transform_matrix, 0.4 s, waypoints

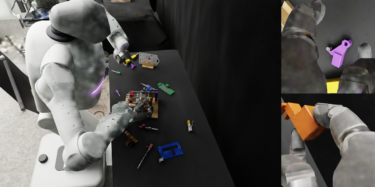R 391 -76 183, 51 85 8, -26 6 96, 22, tips -44 -80 196, -43 -110 197, -24 -78 97, -5 -82 91, 16 -87 80. L 317 366 99, 46 -35 -81, -64 51 -58, 59, tips -52 61 200, -50 131 200, -25 77 99, -5 79 94, 14 83 85. Camera 259 -829 1058, 8 68 -73, 99 -12 0
right matrix: -0.819 -0.256 0.513 0.391 0.516 0.061 0.855 -0.076 -0.250 0.965 0.082 0.183; gripper: 0.022; thumb: -0.044 -0.080 0.196; index: -0.043 -0.110 0.197; middle: -0.024 -0.078 0.097; ring: -0.005 -0.082 0.091; little: 0.016 -0.087 0.080
left matrix: -0.615 -0.638 0.462 0.317 -0.788 0.506 -0.351 0.366 -0.010 -0.580 -0.814 0.099; gripper: 0.059; thumb: -0.052 0.061 0.200; index: -0.050 0.131 0.200; middle: -0.025 0.077 0.099; ring: -0.005 0.079 0.094; little: 0.014 0.083 0.085

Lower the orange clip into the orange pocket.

right matrix: -0.796 -0.100 0.597 0.389 0.599 0.018 0.801 -0.089 -0.090 0.995 0.046 0.165; gripper: 0.000
left matrix: -0.620 -0.662 0.421 0.314 -0.775 0.601 -0.196 0.392 -0.123 -0.448 -0.886 0.089; gripper: 0.062; thumb: -0.052 0.062 0.200
